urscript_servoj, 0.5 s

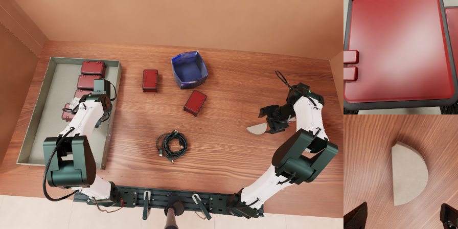R joints -24 121 95 -71 -8 45, 347 -385 66, -7 17 -98, -94 -33 1, 70. L joints 7 103 65 -43 -36 -75, 328 389 81, 5 60 -80, 100 -9 0, 72. Camera 74 20 893, 33 1 -94, 7 -100 1
servoj([-0.4109, 2.1161, 1.6606, -1.2454, -0.1346, 0.7889]) # right
rq_move(60) # right
servoj([0.1172, 1.7946, 1.1383, -0.7553, -0.6240, -1.3060]) # left
rq_move(54) # left

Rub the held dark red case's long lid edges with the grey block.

servoj([0.1167, 1.9262, 1.0760, -0.5638, -0.6200, -1.3041]) # left
rq_move(170) # left
